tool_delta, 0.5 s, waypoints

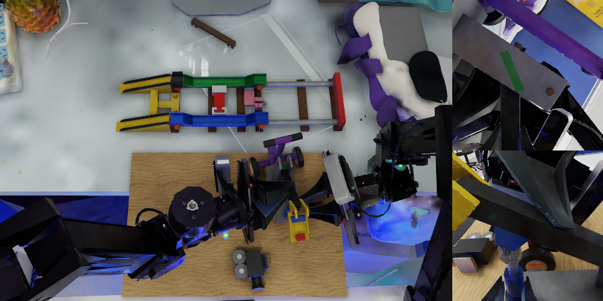R 125 790 216, -97 16 -20, -19 10 98, 11. L 106 752 239, 89 17 43, -10 -85 52, 12. Camera 855, 1 93 37, 100 -1 0

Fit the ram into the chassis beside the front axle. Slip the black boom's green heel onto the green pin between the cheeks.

R500500500500500500489 L500496500497500510488
